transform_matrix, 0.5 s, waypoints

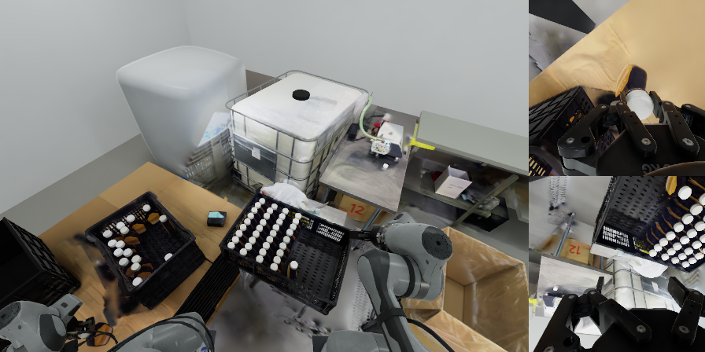R 349 -358 498, 50 2 -87, 1 100 2, 87. L 36 671 230, 0 0 -100, -42 91 -1, 37. Camera -44 22 1228, 68 1 -73, 4 -100 3
right matrix: -0.868 0.011 0.496 0.349 0.022 1.000 0.016 -0.358 -0.496 0.025 -0.868 0.498; gripper: 0.087
left matrix: -0.905 -0.425 0.005 0.036 -0.425 0.905 -0.004 0.671 -0.003 -0.005 -1.000 0.230; gripper: 0.037

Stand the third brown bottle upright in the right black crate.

left matrix: -0.906 -0.424 0.000 0.076 -0.424 0.906 -0.008 0.645 0.003 -0.007 -1.000 0.396; gripper: 0.000
